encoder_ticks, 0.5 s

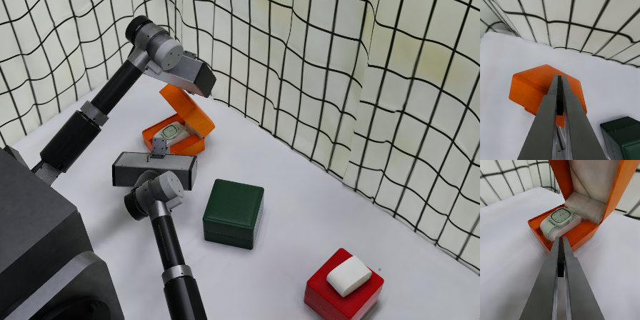R joints 127 -107 -146 -61 -6 43 33, 500 211 65, 69 49 -53, 58 -81 0, 0. L joints 52 110 94 79 -156 92 -18, 606 229 158, 46 10 -88, 21 -98 0, 0. Camera -55 -454 1092, 48 40 -78, 64 -77 0
3491,831,386,1348,1980,2535,2424,0,2640,3301,3116,2949,275,3096,1847,0

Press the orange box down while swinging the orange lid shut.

3461,861,387,1255,1986,2590,2408,0,2643,3303,3119,2952,281,3102,1844,0
